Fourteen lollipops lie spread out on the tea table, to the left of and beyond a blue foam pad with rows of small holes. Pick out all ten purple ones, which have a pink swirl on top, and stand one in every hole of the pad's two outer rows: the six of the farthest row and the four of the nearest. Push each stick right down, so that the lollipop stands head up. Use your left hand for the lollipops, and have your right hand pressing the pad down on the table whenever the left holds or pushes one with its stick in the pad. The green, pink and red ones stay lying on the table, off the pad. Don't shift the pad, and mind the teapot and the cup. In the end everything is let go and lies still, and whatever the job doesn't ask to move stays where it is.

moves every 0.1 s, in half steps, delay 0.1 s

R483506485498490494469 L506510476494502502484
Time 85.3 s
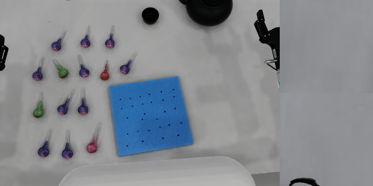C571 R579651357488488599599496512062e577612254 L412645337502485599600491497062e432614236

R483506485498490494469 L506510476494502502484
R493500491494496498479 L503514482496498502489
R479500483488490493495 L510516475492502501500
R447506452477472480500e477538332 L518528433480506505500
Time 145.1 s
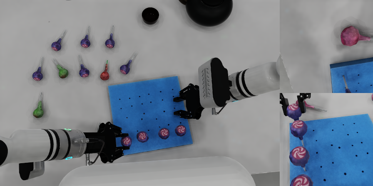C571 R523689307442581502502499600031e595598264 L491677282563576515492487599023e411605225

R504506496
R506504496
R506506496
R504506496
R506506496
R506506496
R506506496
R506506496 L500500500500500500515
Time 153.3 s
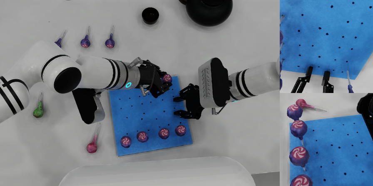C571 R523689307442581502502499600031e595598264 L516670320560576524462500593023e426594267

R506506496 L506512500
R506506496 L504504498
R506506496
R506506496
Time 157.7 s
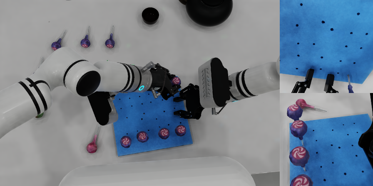C571 R523689307442581502502499600031e595598264 L522677320560576524462500593023e434595268

R506506496
R506506496
R506506496
R506506496
R506506496
R506506496 L498500498500502500515
R506506496 L498500498500502500515
R506506496 L488488497498500500512
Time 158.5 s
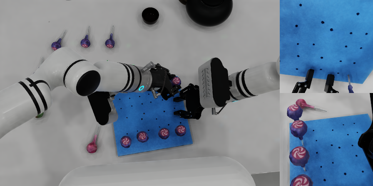C571 R523689307442581502502499600031e595598264 L522677320560576524463500593030e433595268

R506506496 L478474495
R506506496 L452464493505510510500
R506506496 L430460491513522523500
R506506496 L414470498519542539509
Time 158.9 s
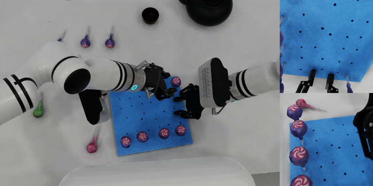C571 R523689307442581502502499600031e595598264 L514671318556580522469496595037e428589271

R506506496 L412478500525556552509
R506506496 L416484503526558558506
R506506496 L422490503526560558500
R506506496 L423498507526560558500e526462526
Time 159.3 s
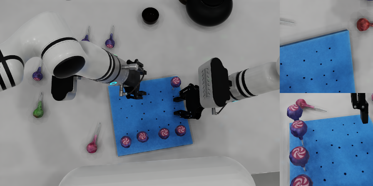C571 R523689307442581502502499600031e595598264 L497669317530594519516476596045e427578277

R506506496 L428502505526560556500e527476518
R506506496 L430510501526562556500
R506506496 L432514502524562558500
R506506496 L432518504524560558500
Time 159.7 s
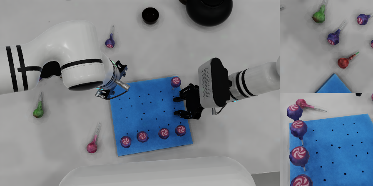C571 R523689307442581502502499600031e595598264 L482671318504596529558475577045e432573281

R506506496 L434524502524562556500
R506506496 L442532500521554549500e513552483
R506506496 L452536501517546543500e504570472
R506506496 L468540492508526525500
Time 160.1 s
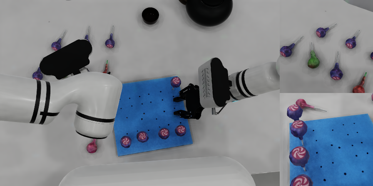C571 R523689307442581502502499600031e595598264 L467677320482585550591496541045e437578280

R506506496 L485536491503514512500
R506506496 L496520498502506504500e493530484
R506506496 L500510494e491522485
R506506496 L498504494
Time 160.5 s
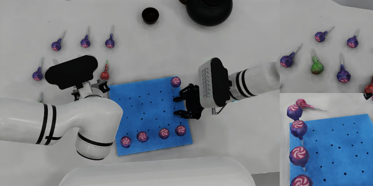C571 R523689307442581502502499600031e595598264 L465681320481583553594499535045e437584277

R506506496 L498502496
R506506496
R506506496
R506506496
R506506496
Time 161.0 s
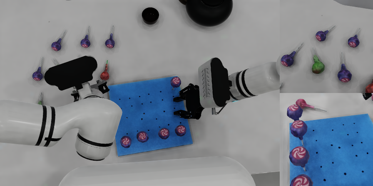C571 R523689307442581502502499600031e595598264 L465681320481583553594500535045e436585276

R506506496
R506506496
R506506496 L493506520
R506506496 L483512539
R506506496 L474520556e483522481
R506506496 L474528560e486534475
R506506496 L477534543
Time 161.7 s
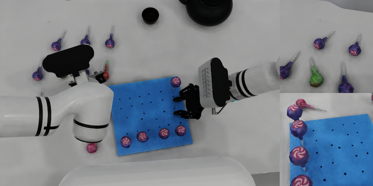C571 R523689307442581502502499600031e595598264 L462684328481583553594500534045e435587275

R506506496 L488530529
R506506496 L499522518500500498489
R506506496 L499516510500500500489e503522484
R506506496 L502508502500502500470e501520486
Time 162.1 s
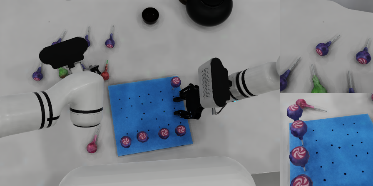C571 R523689307442581502502499600031e595598264 L459689334480583553594500535039e435590273

R506506496 L500506496498500500476
R506506496 L500502498500500500485
R506506496 L500500502500498500491
R506506496 L500500500500500500491
